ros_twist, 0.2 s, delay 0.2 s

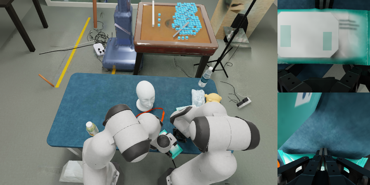R 260 -221 23, -18 32 -93, -74 -66 -8, 1. L 190 -141 2, 14 -15 -98, -74 -68 0, 85. Camera -129 28 1169, 56 4 -83, 8 -100 1

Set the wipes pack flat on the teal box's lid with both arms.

right_twist: {linear: {x: 0.002, y: -0.002, z: 0.034}, angular: {x: 0.00, y: 0.00, z: 0.00}}
right_gripper: {position: 0.000}
left_twist: {linear: {x: 0.004, y: -0.002, z: 0.036}, angular: {x: 0.00, y: 0.00, z: 0.00}}
left_gripper: {position: 0.085}
